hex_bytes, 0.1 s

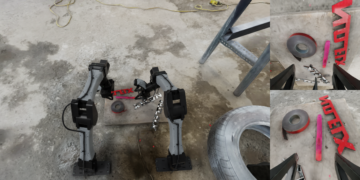R 15 895 533, -79 61 -12, -4 13 99, 63. L -142 846 501, 24 97 -5, 3 5 100, 63. Camera 949, 1 85 53, 100 -1 0

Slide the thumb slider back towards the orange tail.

7B97EF8378287F083A5958008008008008008005A1
